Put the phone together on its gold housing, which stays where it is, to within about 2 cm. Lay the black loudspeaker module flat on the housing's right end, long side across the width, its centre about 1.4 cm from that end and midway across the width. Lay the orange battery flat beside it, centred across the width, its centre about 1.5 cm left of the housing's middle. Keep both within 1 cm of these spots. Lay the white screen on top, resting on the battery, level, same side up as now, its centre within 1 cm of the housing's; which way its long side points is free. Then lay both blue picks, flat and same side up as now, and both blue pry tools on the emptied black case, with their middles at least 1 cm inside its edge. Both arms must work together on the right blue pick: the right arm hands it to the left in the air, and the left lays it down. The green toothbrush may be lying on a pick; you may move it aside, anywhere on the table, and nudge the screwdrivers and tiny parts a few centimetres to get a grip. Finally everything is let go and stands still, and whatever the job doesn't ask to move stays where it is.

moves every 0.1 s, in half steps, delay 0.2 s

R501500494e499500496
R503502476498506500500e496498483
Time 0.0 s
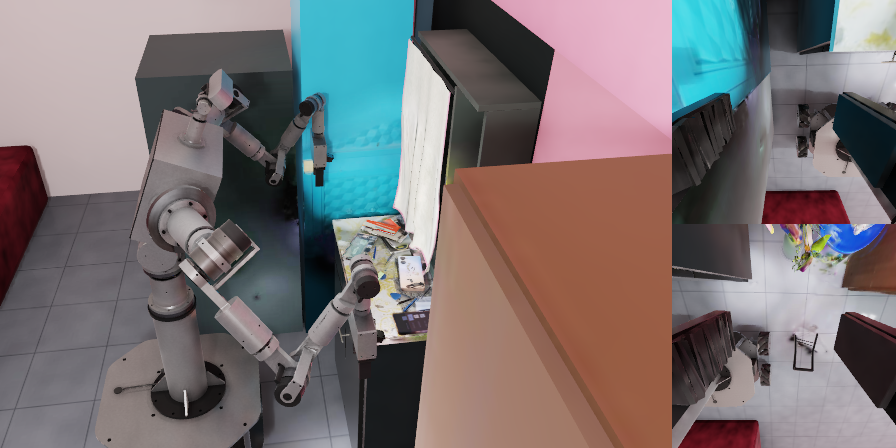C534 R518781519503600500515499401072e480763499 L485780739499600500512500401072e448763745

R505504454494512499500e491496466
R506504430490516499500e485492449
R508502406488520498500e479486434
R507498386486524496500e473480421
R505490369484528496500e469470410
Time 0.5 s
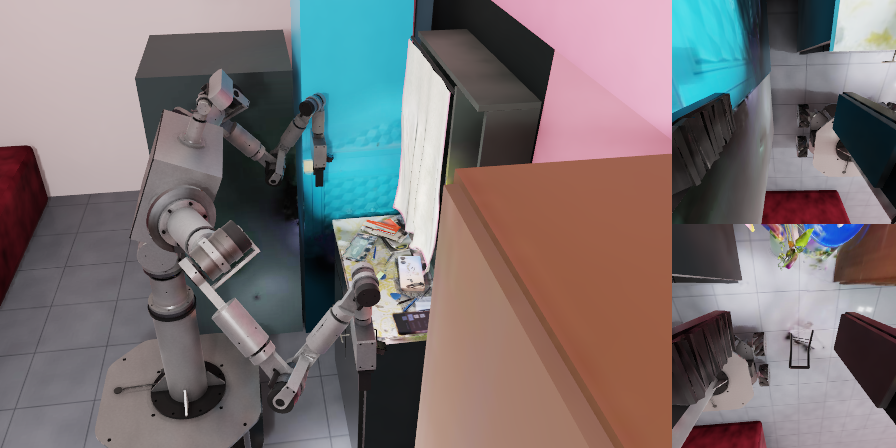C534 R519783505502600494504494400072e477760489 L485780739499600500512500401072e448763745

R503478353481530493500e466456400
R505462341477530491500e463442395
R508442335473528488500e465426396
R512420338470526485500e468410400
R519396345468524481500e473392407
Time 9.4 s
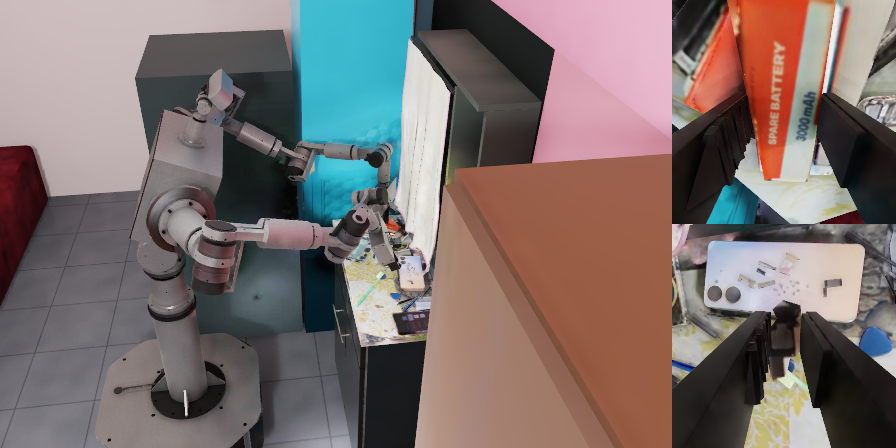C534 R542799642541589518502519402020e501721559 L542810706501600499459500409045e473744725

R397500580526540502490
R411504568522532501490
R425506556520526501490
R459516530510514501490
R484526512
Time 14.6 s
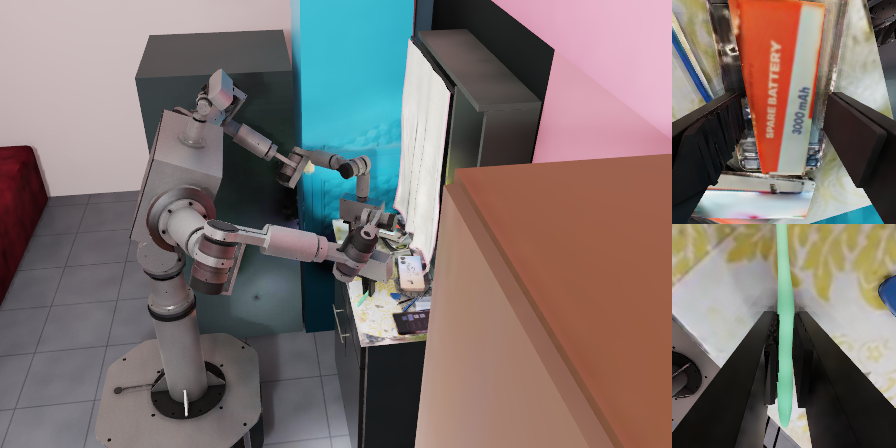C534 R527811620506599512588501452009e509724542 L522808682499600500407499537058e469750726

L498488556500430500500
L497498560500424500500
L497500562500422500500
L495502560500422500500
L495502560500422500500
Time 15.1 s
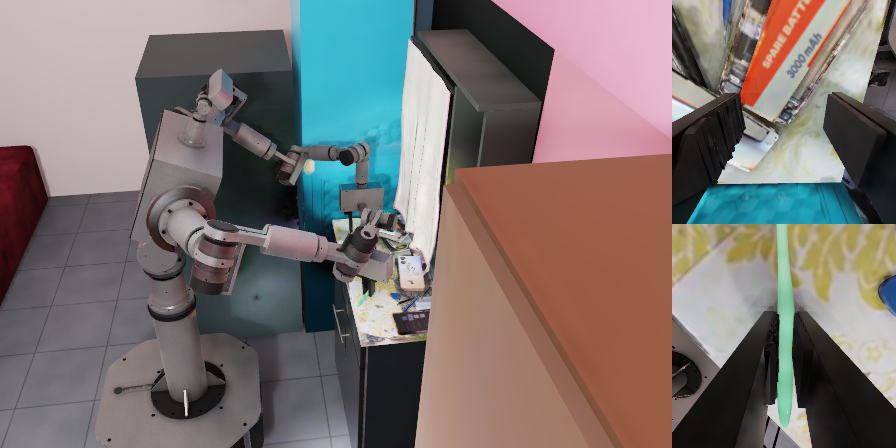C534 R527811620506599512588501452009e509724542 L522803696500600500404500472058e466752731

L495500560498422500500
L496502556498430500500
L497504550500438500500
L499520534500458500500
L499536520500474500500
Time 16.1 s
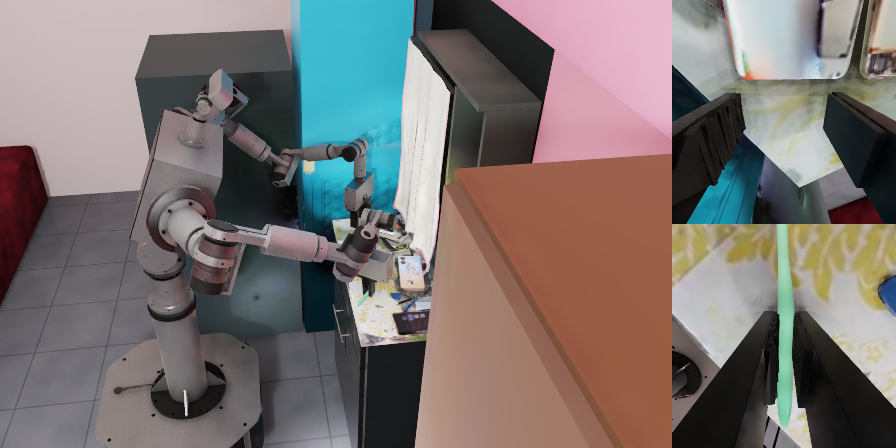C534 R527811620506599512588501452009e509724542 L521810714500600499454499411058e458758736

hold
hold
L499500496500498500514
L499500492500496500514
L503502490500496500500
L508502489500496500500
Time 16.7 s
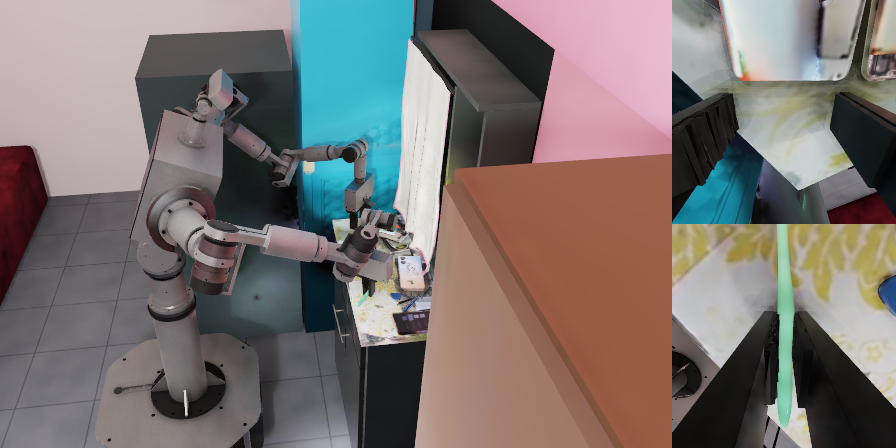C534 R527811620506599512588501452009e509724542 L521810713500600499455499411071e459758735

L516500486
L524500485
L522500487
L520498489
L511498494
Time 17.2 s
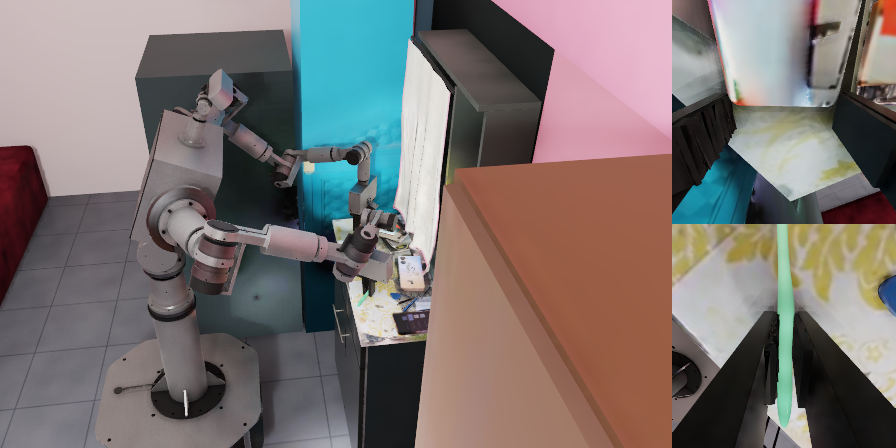C534 R527811620506599512588501452009e509724542 L525811710500600499457499410071e461756733

hold
hold
hold
L500502500500500500483
L500502500500500500483
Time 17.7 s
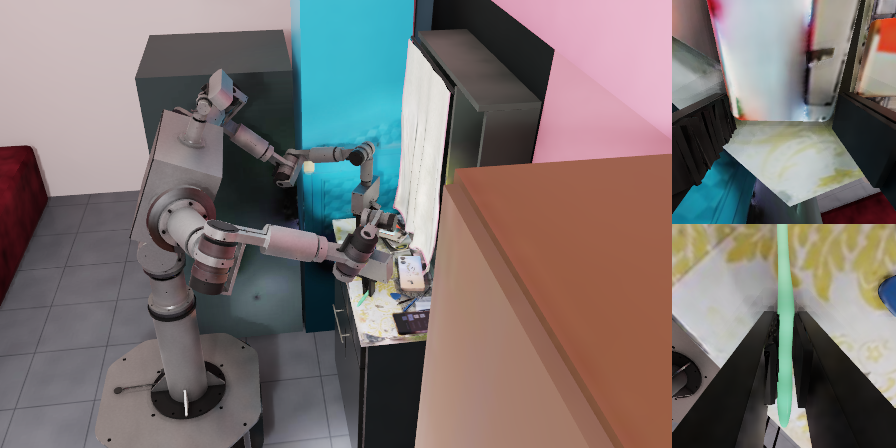C534 R527811620506599512588501452009e509724542 L527810709500600499457499410071e463755732

L500502500500500500487
L500500500500500500487
L500500500500500500487
hold
R500488500500502500492 L500480500
R500478500500506500492 L500458500
R495472503500488498492 L503458492500526498490
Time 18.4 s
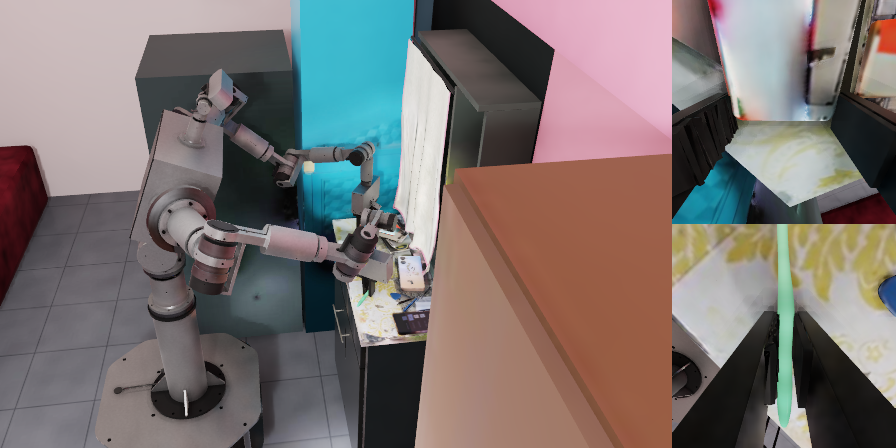C534 R527811620506599512587501451009e509724542 L527810710499600499457499410069e463755732

R491470505500468500492 L505466482500554498490
R485482508500452500492 L503482480500564500490
R482498510500442500492 L505492481500564500490
R485512508500452500492 L503498480500564500490
R487520504500466500492 L503498480500566500490
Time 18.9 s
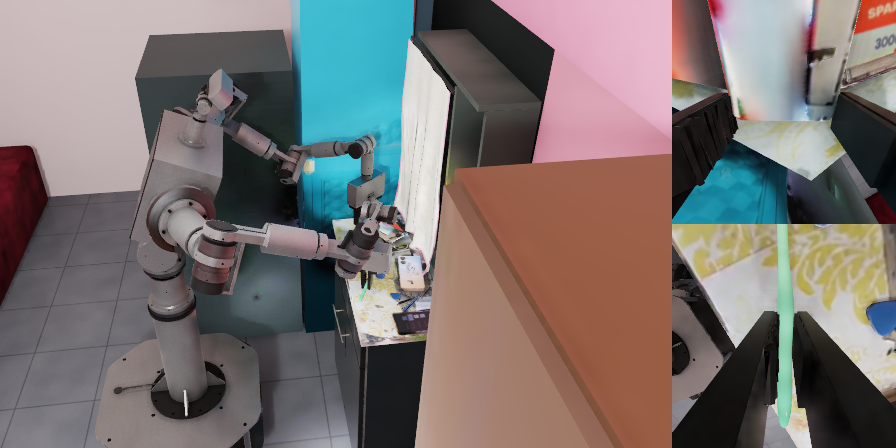C534 R525805621503599513597501476009e510721542 L527802706500600499425499433069e466752732

R492524501500484500492 L503500480500566500490
R498526500 L503500480500564500490
R500516500 L503500480500564500490
R498504500 L503500478500566500490
L503504480500558500490
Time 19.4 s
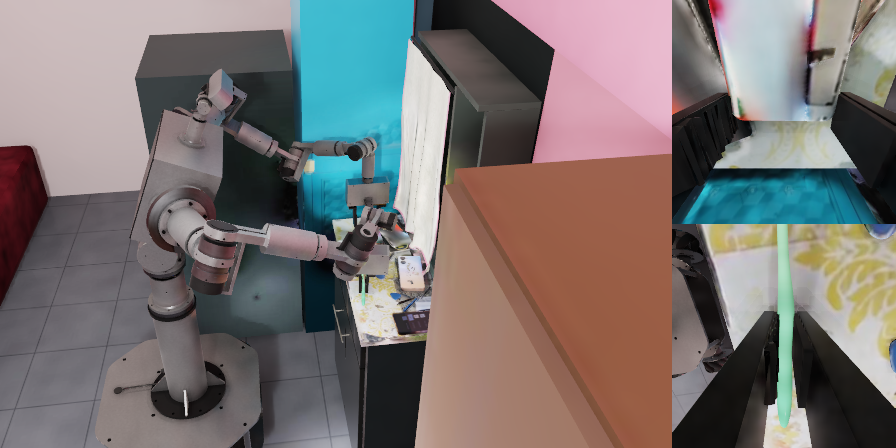C534 R523811622500599514600501497009e509723543 L528802700499600499400499497069e469748733

L502508484500552500490
L501522490500532500490
L501532496500512500490
L498526500
L498518500
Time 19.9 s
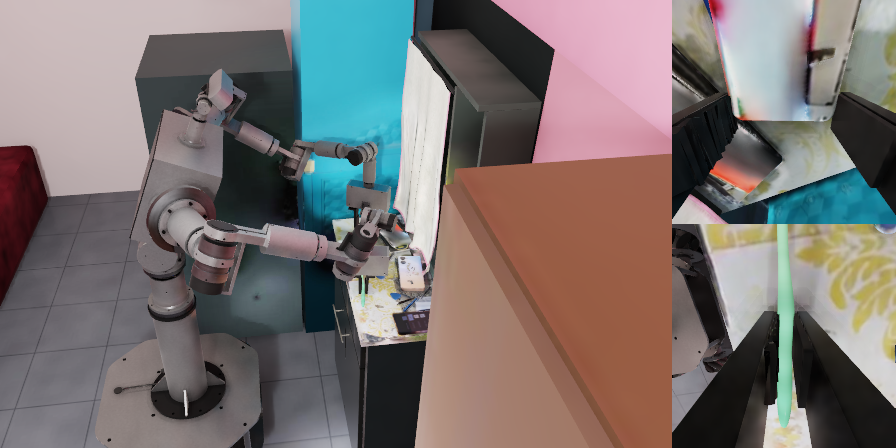C534 R523811622500599514600501497009e509724543 L528806696499600499406500535069e470747732

L500508500
hold
hold
hold
R500500500500500500518 L500500500500500500514
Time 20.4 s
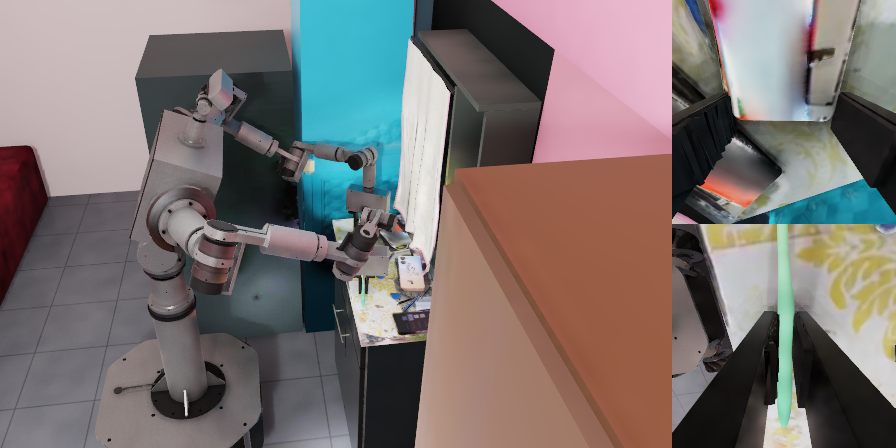C534 R523811622500599514600501497009e509723543 L528808696499600499406499535069e469748732

R500500500500500500518
R500480500500500500506 L504492511
R502458500 L509486524
R532458472500526500500 L513470492501514496500
R561464442498552500500 L515454454501530494500
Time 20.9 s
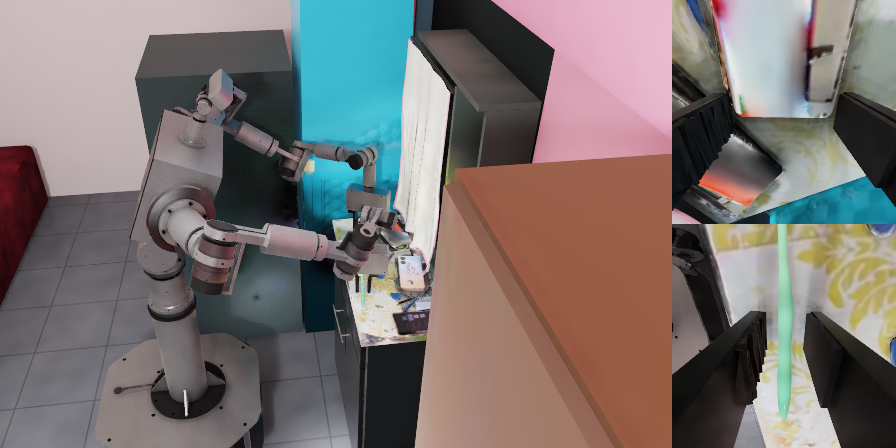C534 R523807622500599514600501497027e510722541 L529807698499600499407500536073e470746731

R578482425496566499500 L520470408503548492500
R582494423498570500500 L524492378503562490500
R568500433500558500500 L522500368506566489500
R555500443500546500500 L523498368508566489500
R536502463500530500500 L521498370507566491500
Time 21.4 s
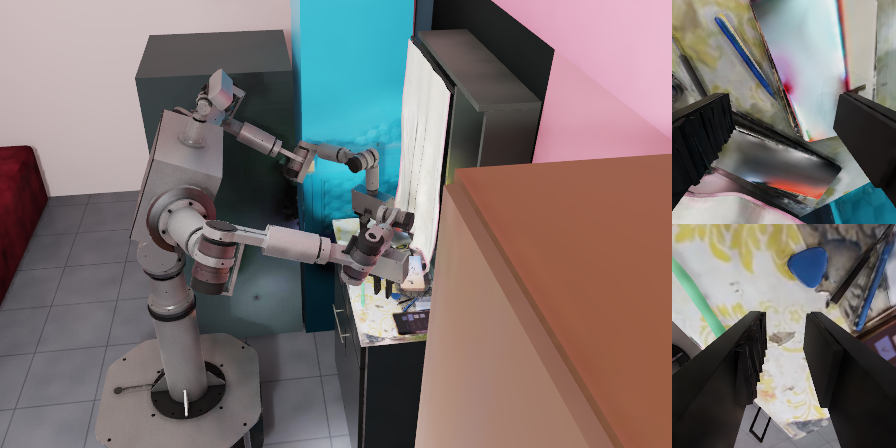C534 R541802604507599510583500444027e514718531 L534802674507600500433504574073e475741718

R521502479500516500500 L521498370509564491500
R509502491500508500500 L519498388509556491500
L516498405507546493500
L508510445505526495500
L502518474503510496500
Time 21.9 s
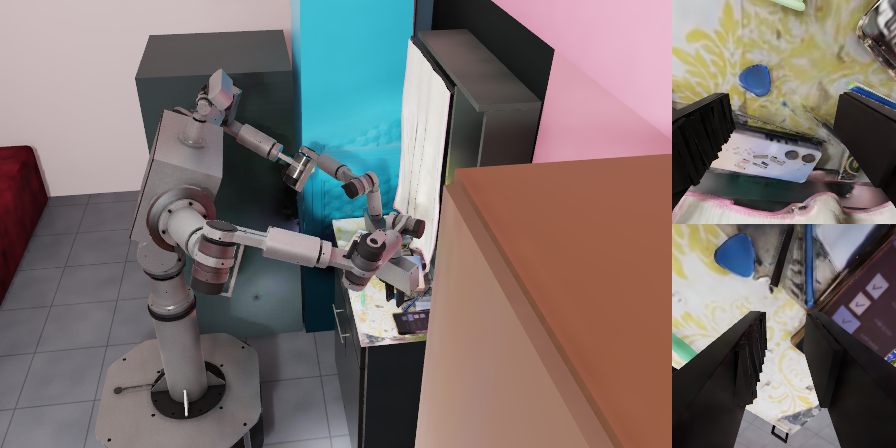C534 R546802599508599509573500432027e514718527 L540803644516599502482501598073e477733695

L499514494
hold
hold
hold
L500500498500500502470
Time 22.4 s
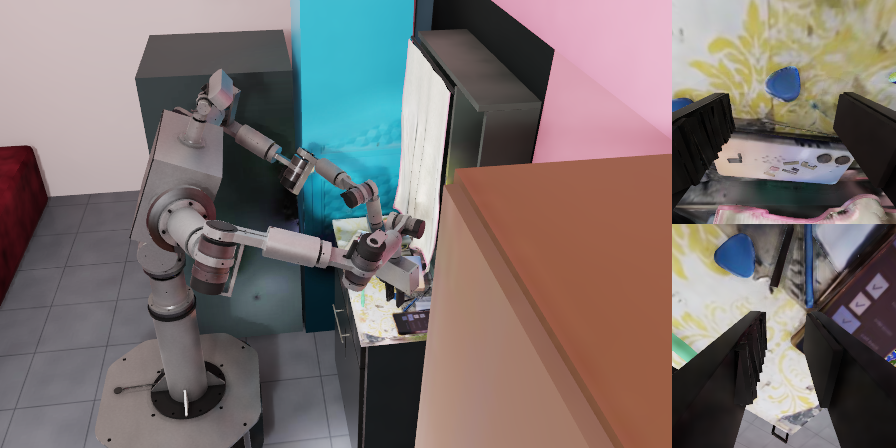C534 R546802599508599509573500432027e514718527 L540805641517599502486500599073e476731689

L500498500500500500470
L504510501501504494490
L506526501501508490500
L502530502501506492500
L500528502
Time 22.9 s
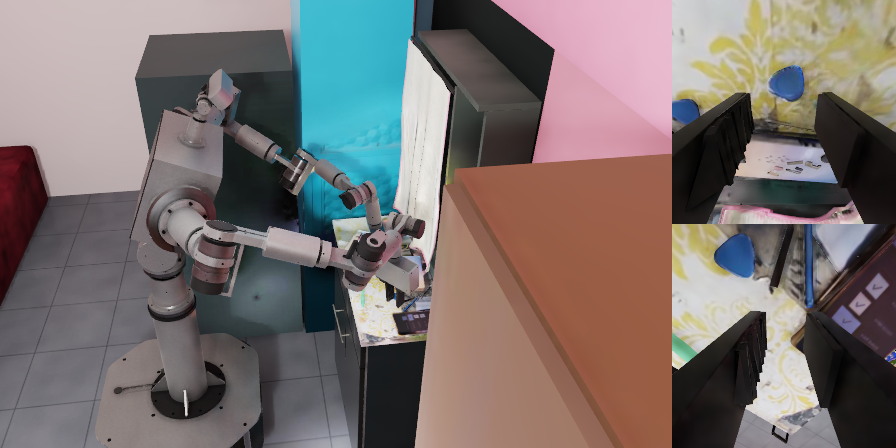C534 R546802599508599509573500432027e514718527 L540807641521598502489500599044e475732690

L500516502e502496498
Le504490499
hold
hold
hold
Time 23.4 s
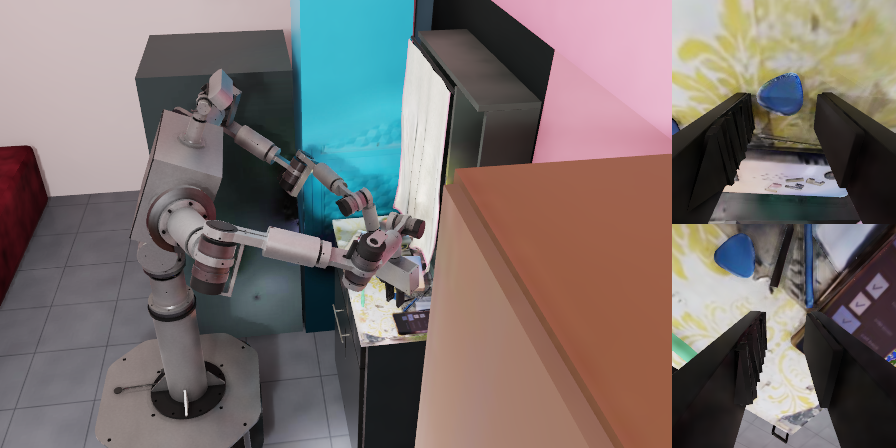C534 R546802599508599509573500432027e514718527 L540811641522598502490500600044e475735691

hold
L502502498
L504502499
L504504499
L502506498
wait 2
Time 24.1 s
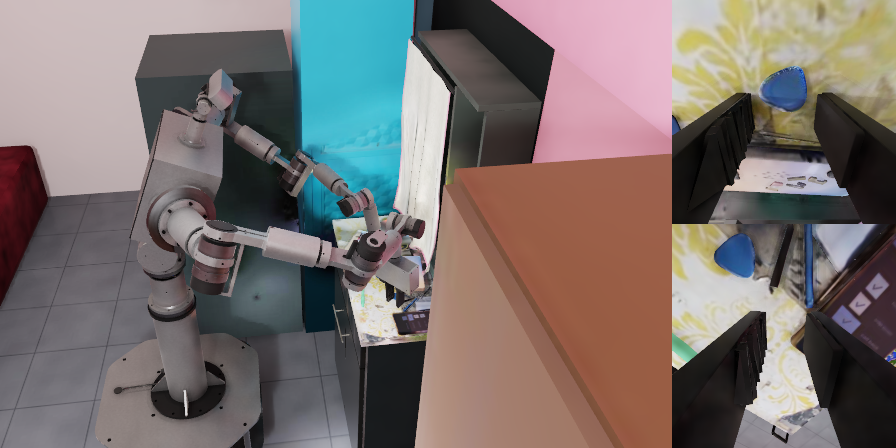C534 R546802599508599509573500432027e514718527 L541811641522597502490500600044e475734690

hold
hold
L498500500500500500480
L494498499500500500480
L498498500500500500492
L498502500500500502495
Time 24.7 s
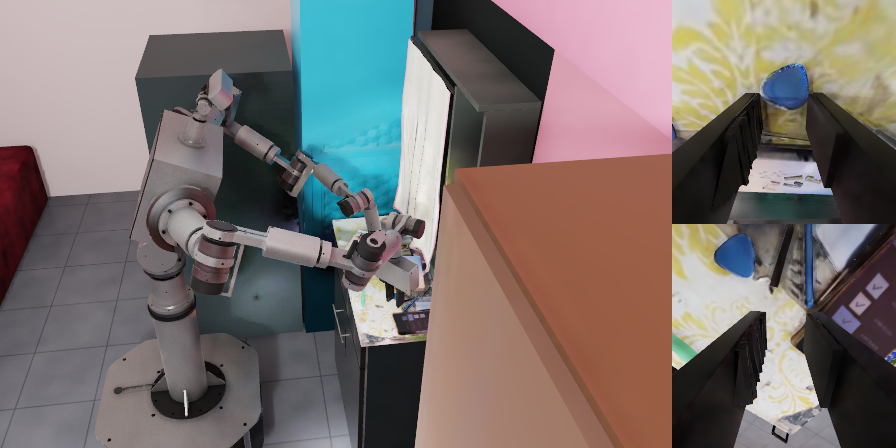C534 R546802599508599509573500432027e514718527 L541811641523597502490500600029e475734690

L498500500500500500495
L500500500500500500495
L500502500500500500505
hold
hold
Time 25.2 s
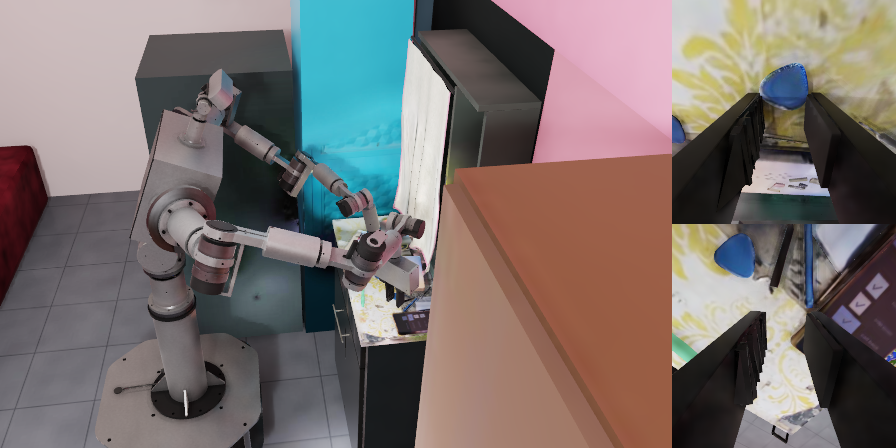C534 R546802599508599509573500432027e514718527 L540811640522598502491500600029e475734691

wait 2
L500480500
L500460500
L507454533500494500500
L510452566500486500500
L516472597500480500500
L518494614498478500500
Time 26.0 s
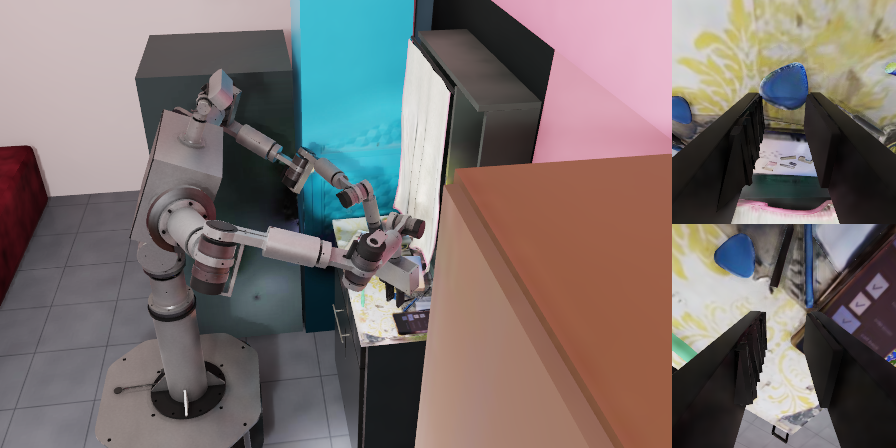C534 R546802599508599509573500432027e514718527 L541803647521598504486500599029e477734698

L518502624500478500500
L518502624500478500500
L516500622500476500500
L516500624500476500500
L516502613500478500500
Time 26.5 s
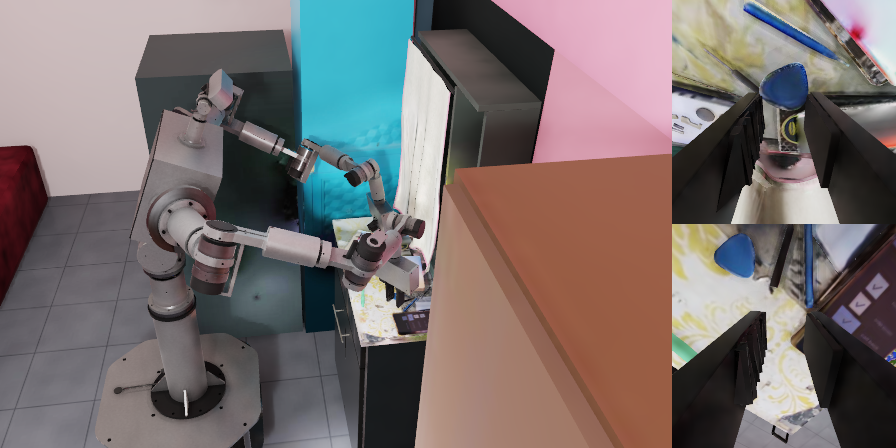C534 R546802599508599509573501432027e514718527 L546802678520598508466500594029e478737719

L515502605500480500500
L510520568500488500500
L505540535500494500500
L498540512
L497532504
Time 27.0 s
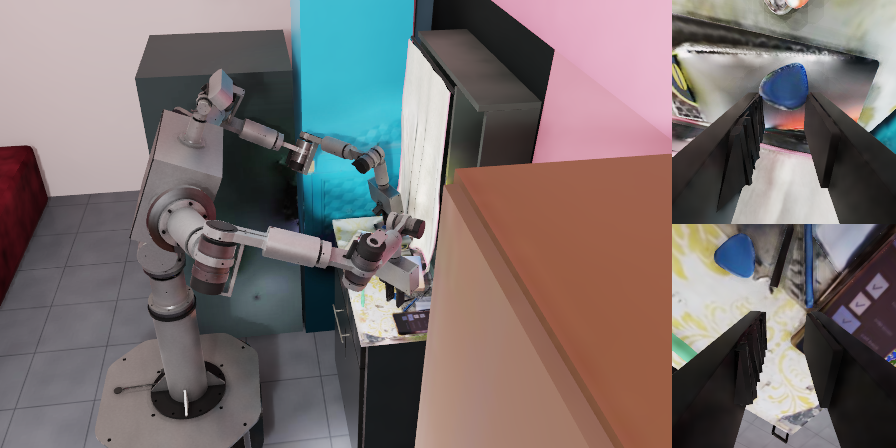C534 R546802599508599509573501432027e514718527 L549804699520598510453501588029e476738731

L500518500
L500506502
hold
hold
hold
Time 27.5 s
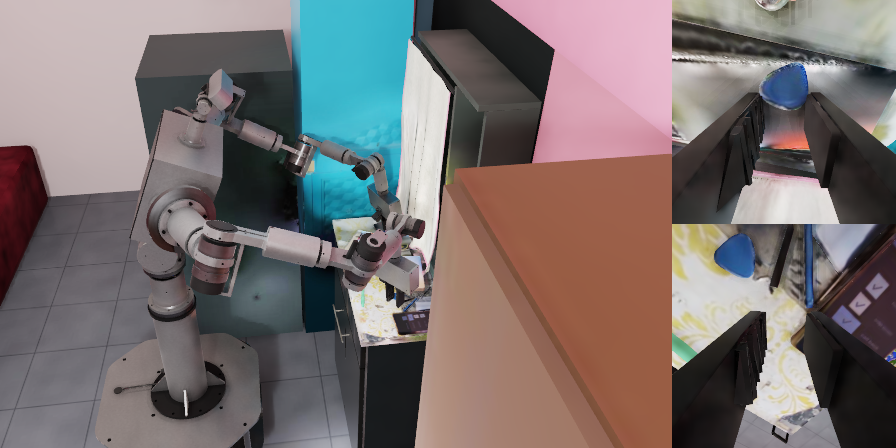C534 R546802599508599509573501432027e514718529 L549810700519598510452500588029e475740731

R502500516500500500516 L500498500500500500514
R505500533500498500516 L500498500500500500509
R507498562 L500478500
R508498580 L500458498
R507500576 L487460462489474504500
R505502563 L472470429478446509500
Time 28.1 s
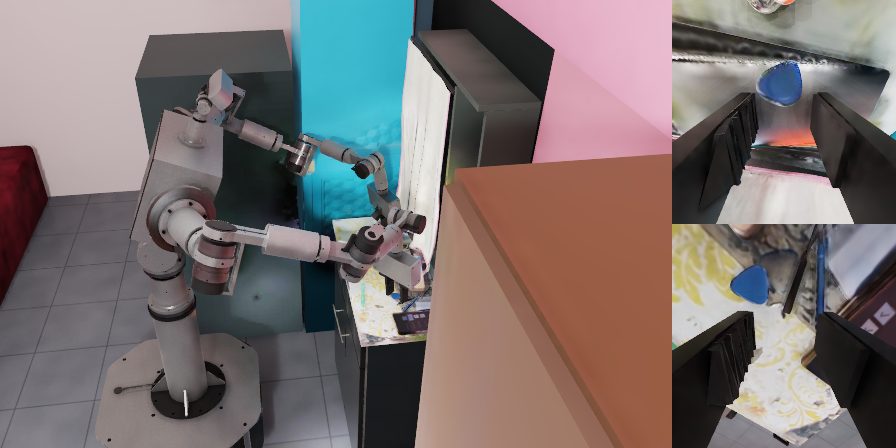C534 R548803610508599509573500432042e512718538 L549806700519598511453499588038e475739729

R503510535 L464484404476436515500
R498516514 L461494397475430519500
R500510502 L461498397479432521500
L462500403482434524500
L467498420487446520500
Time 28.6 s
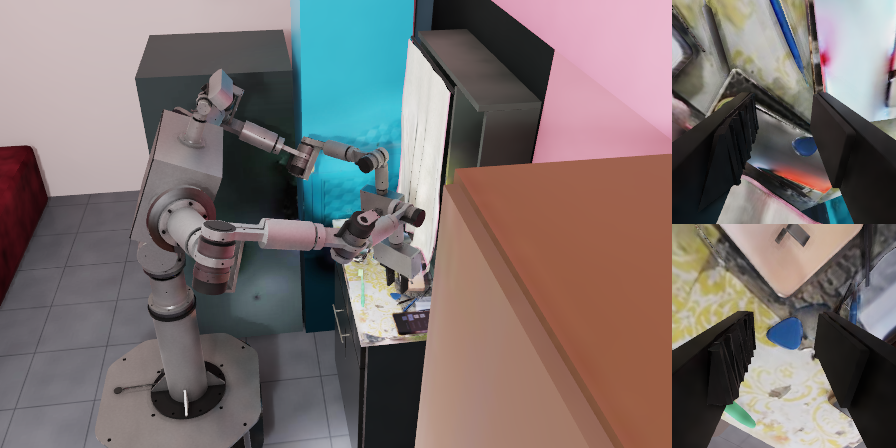C534 R549805618508599509573500432042e508717551 L539802678502600497411503545038e478737718

L473498435491458517500
L485508461495474509500
L495514481497488504500
L497510495
hold
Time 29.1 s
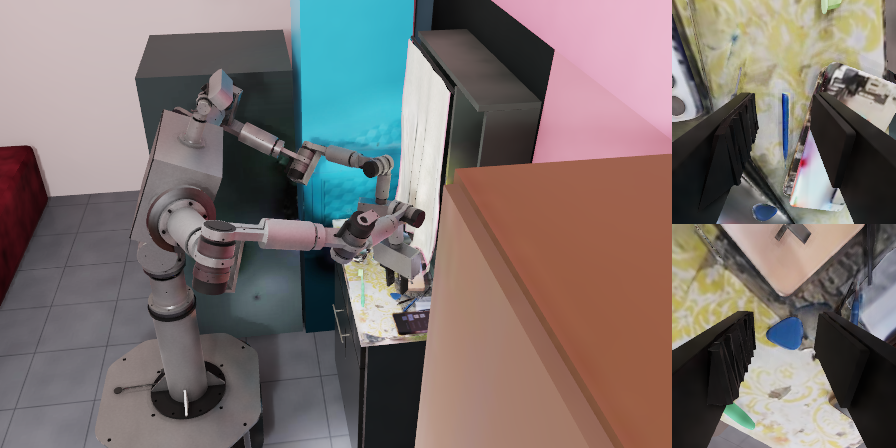C534 R549805618508599509573500432042e507717551 L534804664492599488401493512038e479735708

hold
hold
R500512498500508500472 L500500500500500500475
R501524496500516500472 L500498500500500500475
R498526498500510500490 L498514498500502500491
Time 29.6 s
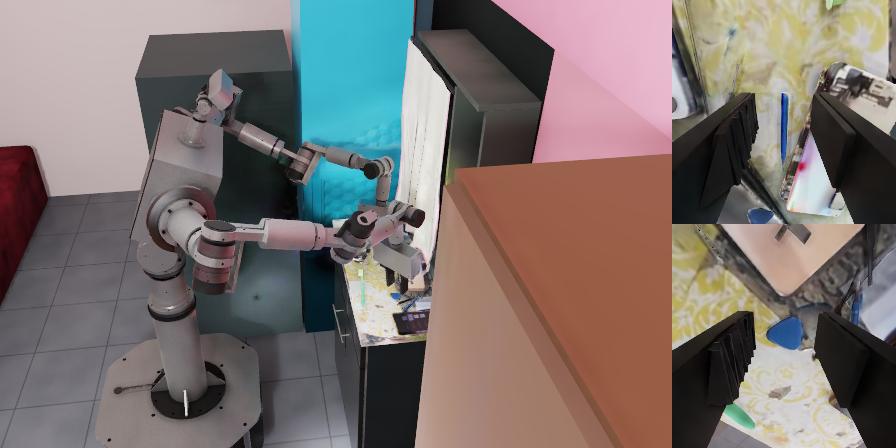C534 R549805619508599509572501430024e507718552 L534804664492599488401493511022e478736707

R500524500 L497532493500504500500
R500518500 L497534495
R498512500 L498528500
R498506500 L500514502
R500502500 L498504500
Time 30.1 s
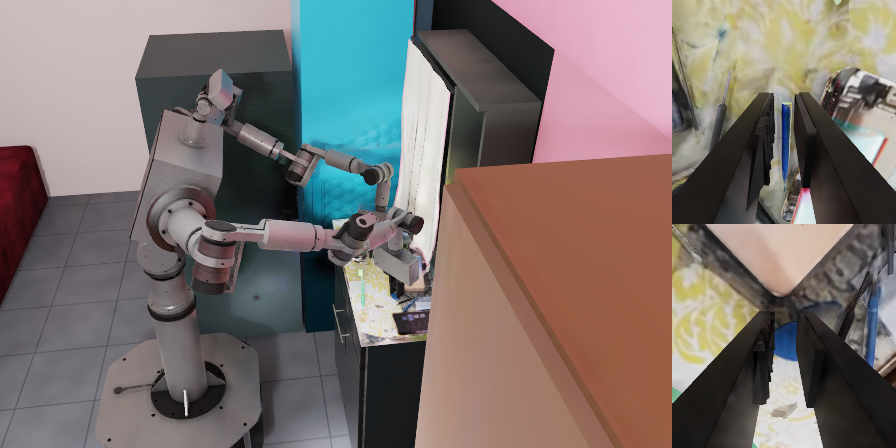C534 R549810618509599509568501427016e506720553 L533809662491599488401493513014e478737706

hold
hold
hold
hold
R500502500 L500500500500502500486
L500500500500502500486
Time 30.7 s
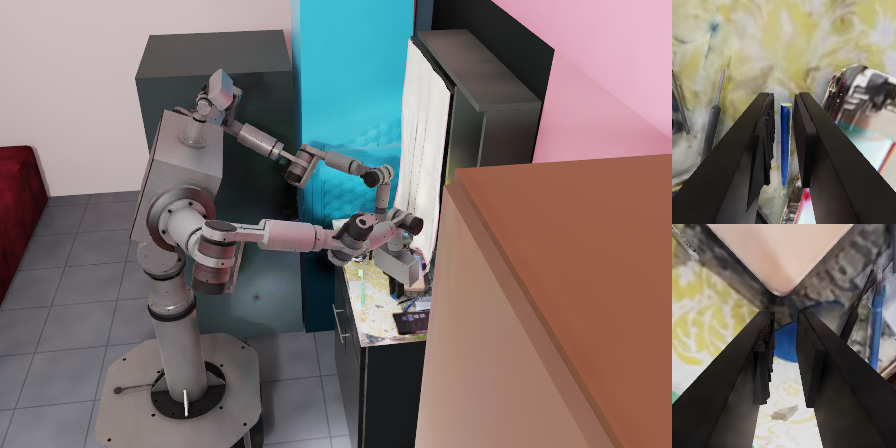C534 R549811618509599509568501427015e506720553 L533811662491599488401493513014e478737706

L500500500500500500494
L500500500500500500494
L500500500500500500494
hold
R486502500
R474502500
R482494497
R492484497
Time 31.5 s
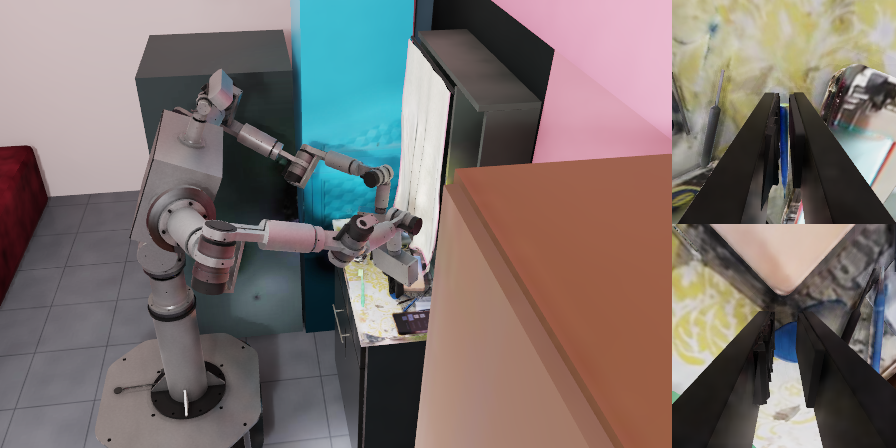C534 R547811619509599509568500427015e506720552 L533811662491599488401493513006e478737706

R500488498
hold
hold
hold
R500502500500502500531
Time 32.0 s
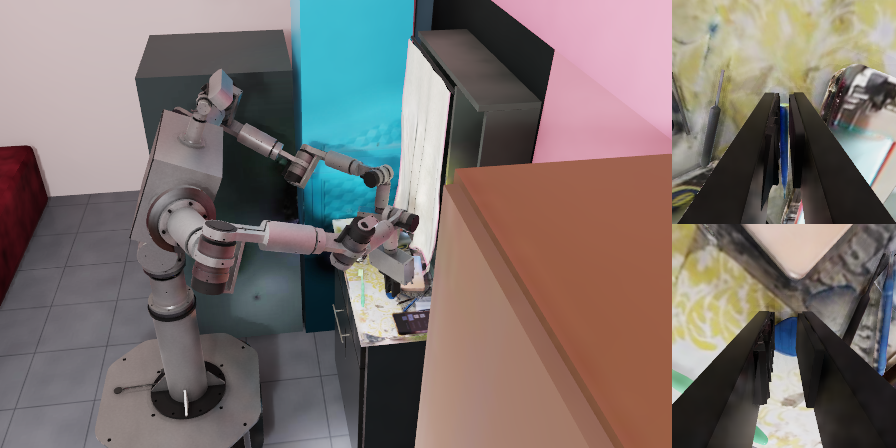C534 R545809618509599509568501427015e507720550 L533811662491599488401493513006e478737706

R500502500500502500531
R500502500500500500508
hold
R500506500
R500508500
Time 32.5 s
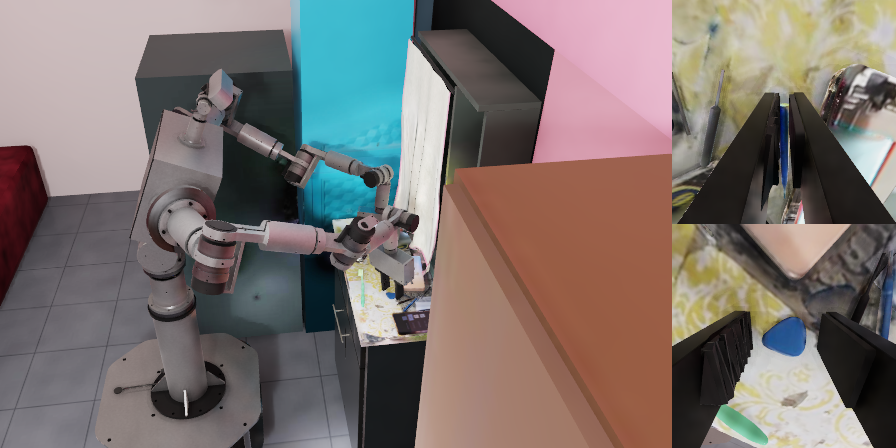C534 R545810618509599509568501427047e507720550 L533811662491599488401493513006e478737706

R498510500
R500510500
R500506500
hold
hold
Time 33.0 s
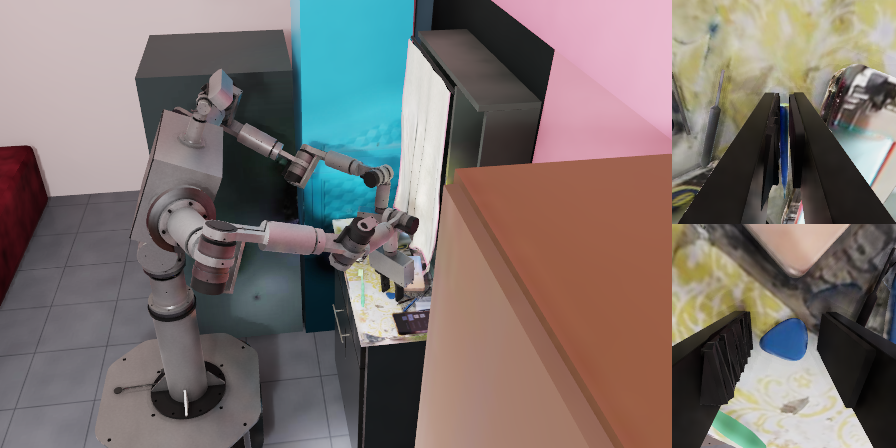C534 R545811618509599509568501427047e507721550 L533811662491599488401493513006e478737706

hold
R500502502500500500477
R501502504500500500477
R502500502500500500492
R500500500500500500492
R500502500500500500492
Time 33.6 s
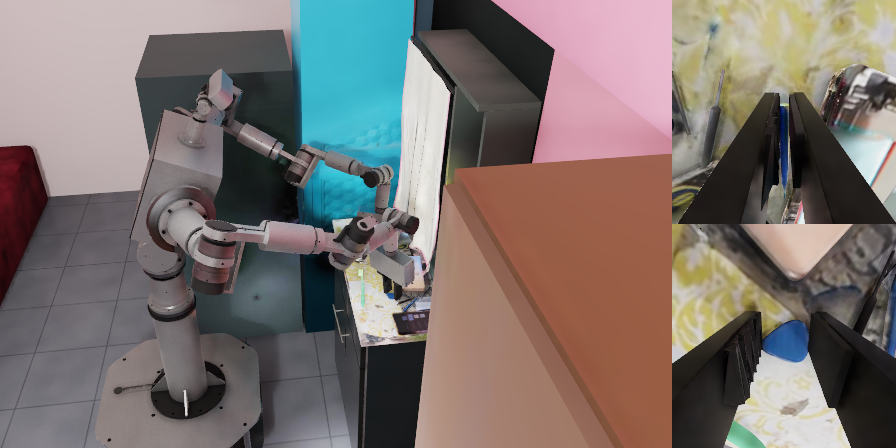C534 R546811618509599509568500427033e507721551 L533811662491599488401493513006e478737706

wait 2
R500476502 L500478498
R500454502 L500454498
R494452511513532508490 L518452531501528494494
R487458520524562518490 L533460565504556488494
R485474522525572524490 L538478582506562487494
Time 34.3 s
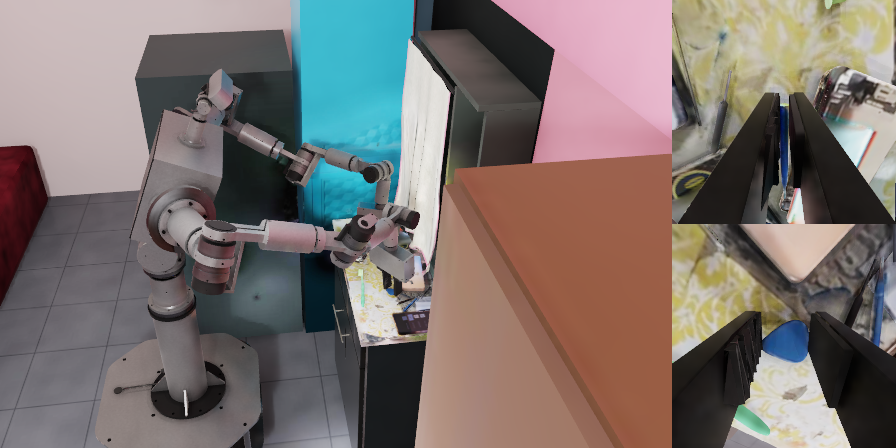C534 R545806619508599510564503424033e508720549 L533805663491599489402493518006e478736707

R482488526526574528490 L538494582508566489494
R480494525524574532490 L527518561505546493494
R480494523521574537490 L517536537503526496494
R480494527518574539490 L505540519502514498494
R480496525517572539490 L501534504
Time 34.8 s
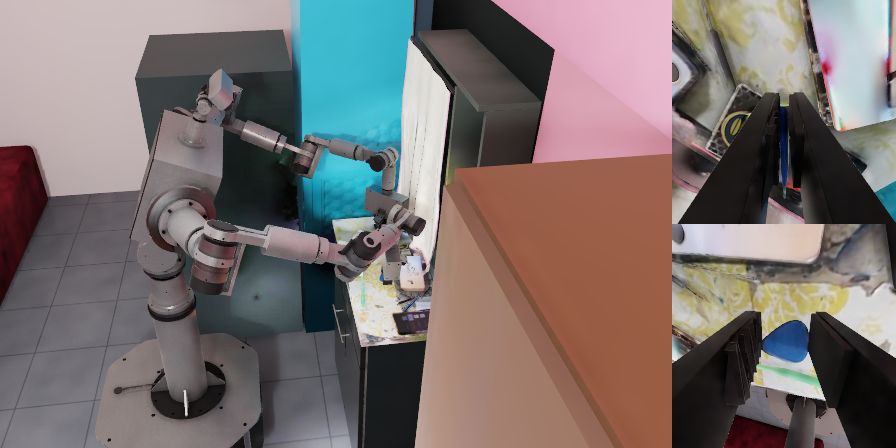C534 R539800627495594533490532406033e510724540 L542805682497600496424500565006e480733715

R480494525516572541490 L500520500
R480494523514572542490 L498506502
R480494525510568544490 L500500500
R480496525509566546490
R483496522506556541490
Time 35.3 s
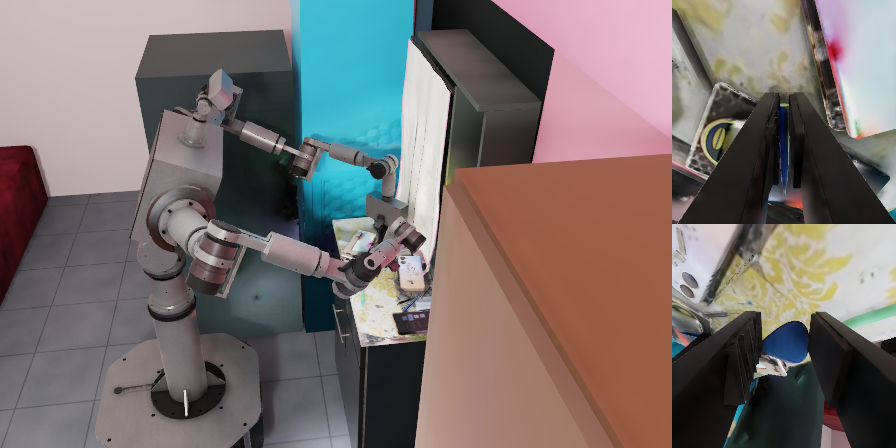C534 R535798634490586549427527437033e509730534 L542809682497600497425500566006e480734714

R486498516505544535490
R490496513504530525490
R493500507502520516490
R497500504501510508490
hold
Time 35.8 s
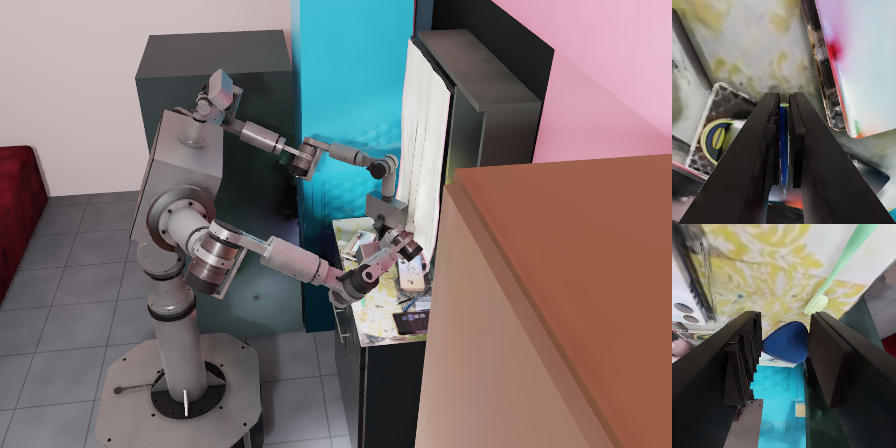C534 R531797639486580559403502475033e507735532 L542809682497600497425500566006e480734715

hold
hold
hold
L500500500500500500514
L500498500500500500514
L500478500500500500506
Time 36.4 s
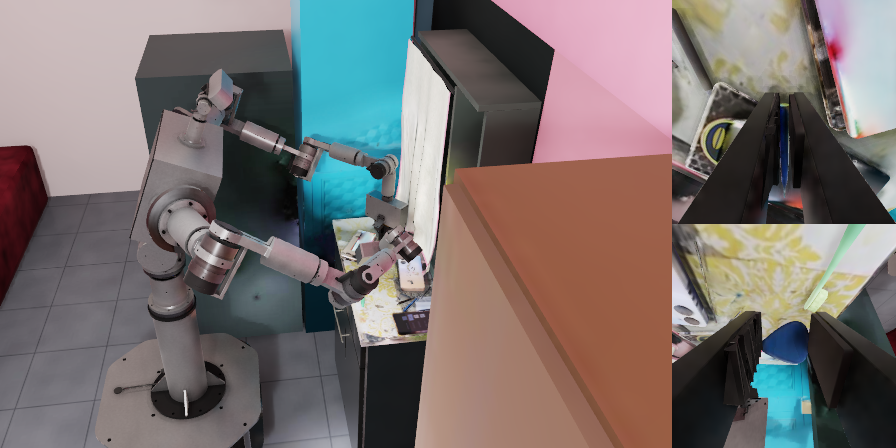C534 R531797639486579560403500477033e507736532 L542809682497600497425500566014e480735715

L498460498
L485448465477518491500
L471442433454536483500
L460450425447542476500
L458452415444544469500
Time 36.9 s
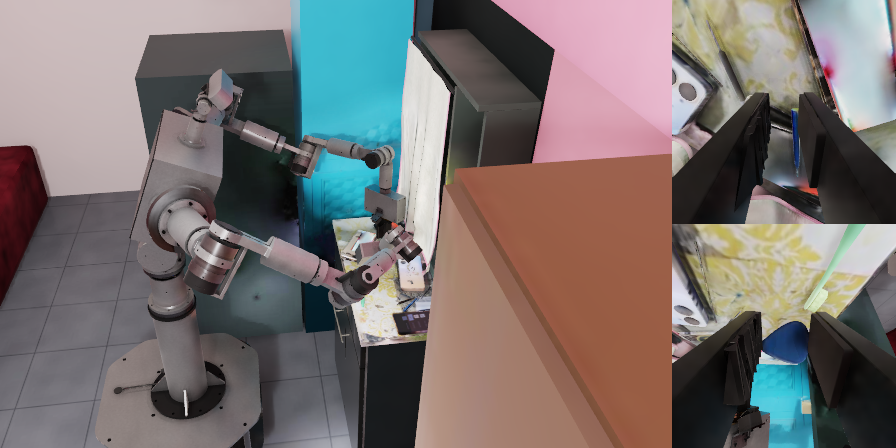C534 R531797639486579560403500477033e507736532 L540800676501599485433512573020e478737721

L455458419446542466500
L459458423451536462500
L467480433464526470500
L478500440473518478500
L490512458487510490500
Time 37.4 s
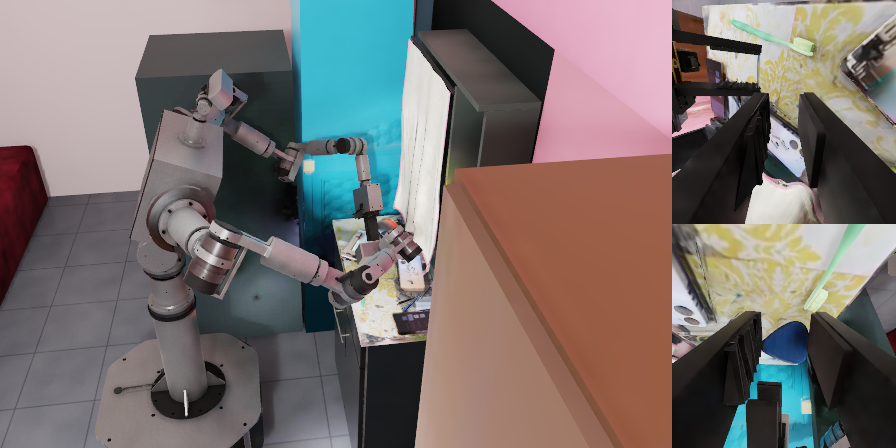C534 R531797639486579560403500477033e507736532 L530787654515578439474563573020e464752737

L498520475
L502512488
L499504496
hold
hold
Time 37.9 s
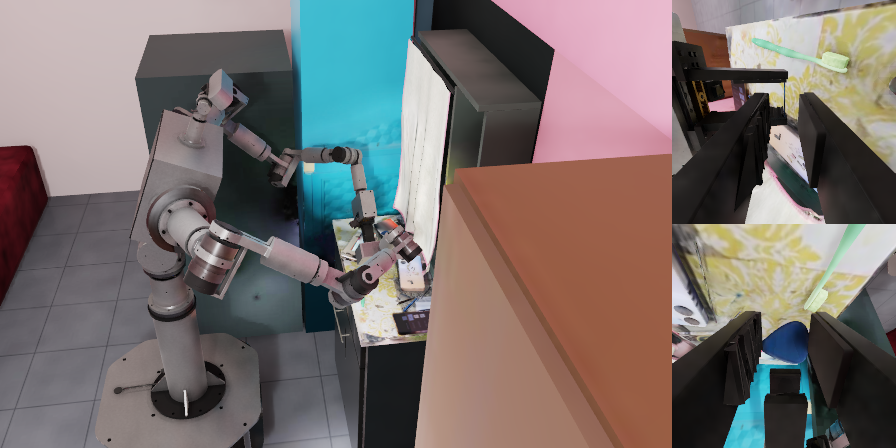C534 R531797639486579560403500477033e507736532 L529789646516571431483571569020e460757735

L499510490500498500490
L497522481500498500490
L497522481
L500518484
L501508490
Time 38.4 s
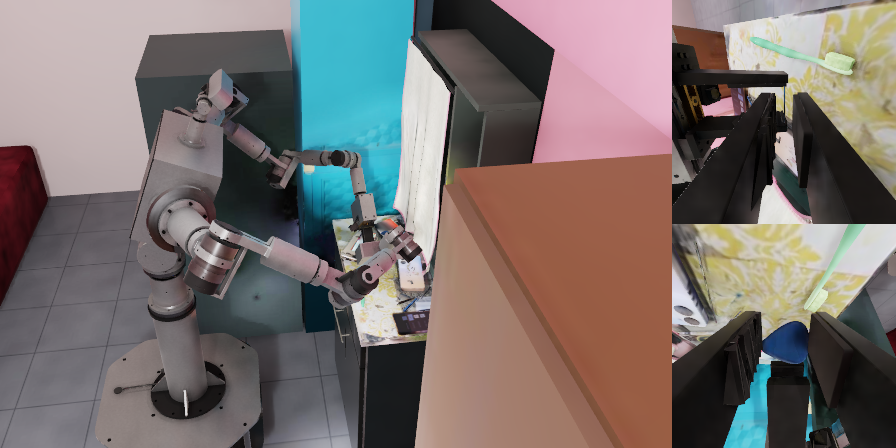C534 R531797639486579560403500477033e507736532 L529792643517571431483571569011e459758734

hold
hold
hold
L500500500500500500494
L500500500500502500494
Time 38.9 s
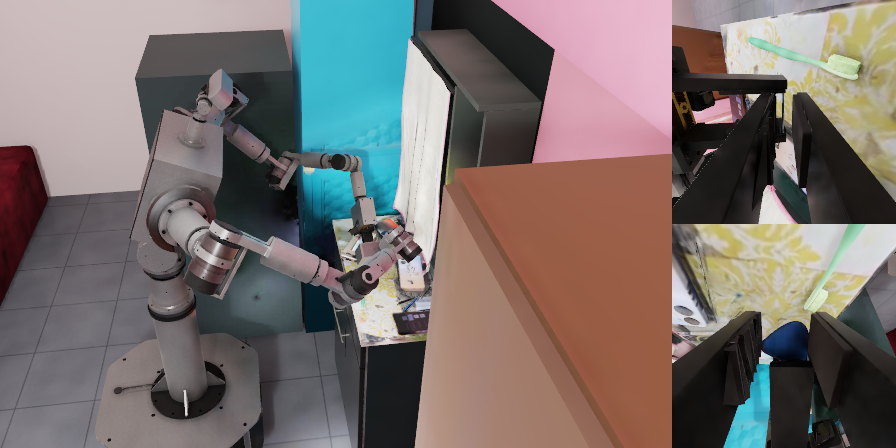C534 R531797639486579560403500477033e507736532 L529794642516571431483571569011e459758732

hold
hold
hold
hold
R500500500500500500514
R500498500500500500508
